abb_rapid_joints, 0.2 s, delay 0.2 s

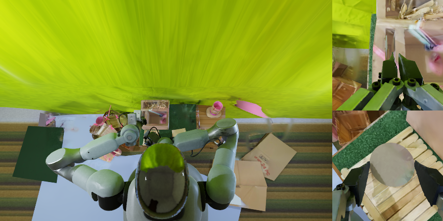R joints 4 69 -78 113 97 -23 54, 324 132 13, 36 43 -83, 77 -64 0, 56. L joints 19 -31 32 -132 -112 17 -72, 436 157 136, 59 -9 -80, -1 -99 10, 5. Camera 47 -11 1243, 37 1 -93, 1 -100 -1
T_ROB_R: MoveAbsJ [3.7,68.5,-78.2,113.3,96.5,-22.9,54.3], vmax, fine, tool0;
T_ROB_R: g_MoveTo 56.3;
T_ROB_L: MoveAbsJ [18.7,-30.6,32.5,-131.8,-112.2,17.0,-71.6], vmax, fine, tool0;
T_ROB_L: g_MoveTo 5.5;

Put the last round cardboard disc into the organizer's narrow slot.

T_ROB_R: MoveAbsJ [7.3,63.4,-77.4,120.3,97.3,-23.1,53.9], vmax, fine, tool0;
T_ROB_R: g_MoveTo 52.6;
T_ROB_L: MoveAbsJ [16.6,-29.1,27.4,-131.4,-121.5,18.0,-64.1], vmax, fine, tool0;
T_ROB_L: g_MoveTo 20.5;
